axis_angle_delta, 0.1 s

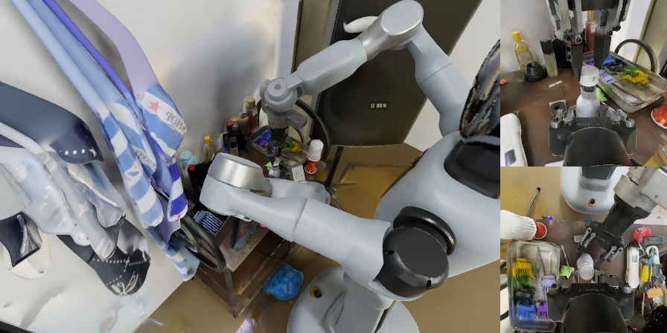R 480 -32 124, 0 0 -100, -12 99 0, 32. L 480 -33 39, 75 -35 -57, -42 -91 0, 43. Camera 61 533 917, 45 -46 -77, -72 -69 0

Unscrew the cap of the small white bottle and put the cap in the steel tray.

right position: -0.1 -0.1 0.0; rotation: -0.99 0.08 -0.12 0.1; gripper: 1.5
left position: -0.2 0.1 -0.2; rotation: 0.64 0.72 -0.26 0.5; gripper: 2.5
